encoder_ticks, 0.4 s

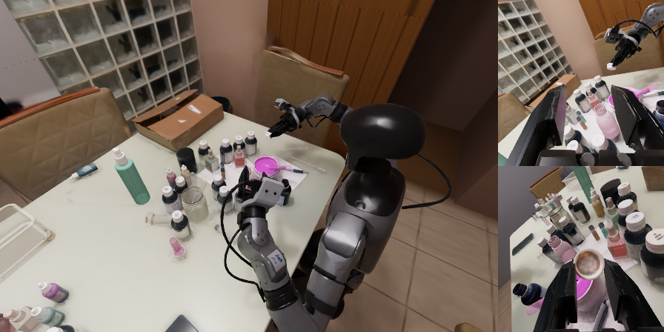R joints -52 -68 16 13 77 52 50, 342 -131 141, 38 88 -29, 74 -48 -47, 26. L joints -1 61 37 -43 -58 18 -35, 242 112 220, 57 -82 11, -71 -55 -44, 45. Camera 22 442 654, 41 -57 -72, -81 -59 0
1461,1276,2227,2199,2926,2639,2614,26,2041,2747,2465,1558,1394,2258,1649,45

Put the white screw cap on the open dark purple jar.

1530,1285,2166,2234,2985,2580,2728,0,1807,2741,2138,1617,1559,2153,1686,44
